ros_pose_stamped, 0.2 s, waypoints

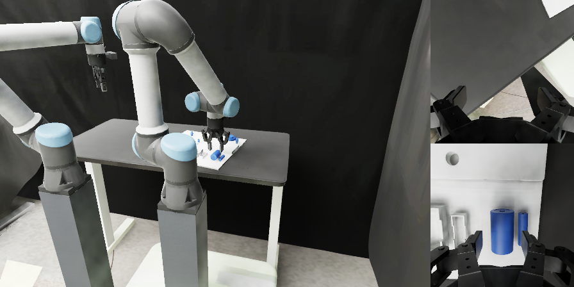R 366 -284 59, 0 0 -100, -17 -98 0, 47. L 330 253 326, 2 1 -100, -67 -74 -3, 85. Camera -807 -576 585, 90 22 -38, 24 -97 -1
right_pose: {position: {x: 0.3664, y: -0.2839, z: 0.0594}, orientation: {x: 0.996, y: -0.087, z: 0.001, w: 0.001}}
right_gripper: {position: 0.0470}
left_pose: {position: {x: 0.3303, y: 0.2532, z: 0.3264}, orientation: {x: -0.934, y: 0.357, z: -0.008, w: 0.011}}
left_gripper: {position: 0.0850}

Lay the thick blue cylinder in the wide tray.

right_pose: {position: {x: 0.3664, y: -0.2841, z: 0.0523}, orientation: {x: 0.996, y: -0.086, z: 0.001, w: 0.001}}
right_gripper: {position: 0.0468}
